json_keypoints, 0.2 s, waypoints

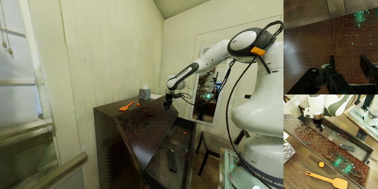R 537 -182 341, 5 -1 -100, 2 100 -1, 46. Camera 159 568 642, 70 -68 -19, -69 -72 4
{"arm": {"points": [531.9, -181.2, 461.3, 536.6, -215.1, 341.6, 538.2, -149.1, 341.2]}}

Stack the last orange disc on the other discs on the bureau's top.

{"arm": {"points": [514.1, -207.1, 443.3, 522.5, -239.7, 323.5, 522.9, -173.4, 323.8]}}
